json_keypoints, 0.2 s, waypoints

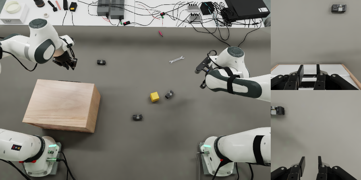R 371 -460 152, 0 0 -100, 72 -70 0, 31. L 449 367 228, 0 -1 -100, -7 -100 1, 30. Camera -54 -17 1074, 39 -1 -92, 0 -100 1
{"right": {"points": [371.3, -459.9, 271.6, 353.1, -442.7, 151.5, 389.6, -478.1, 151.7]}, "left": {"points": [448.7, 368.3, 348.0, 446.8, 341.9, 228.3, 450.6, 392.2, 227.8]}}

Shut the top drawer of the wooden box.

{"right": {"points": [371.1, -460.3, 271.2, 353.4, -442.4, 151.1, 389.7, -478.4, 151.2]}, "left": {"points": [449.9, 367.5, 346.4, 447.9, 342.2, 226.4, 452.0, 392.9, 226.4]}}
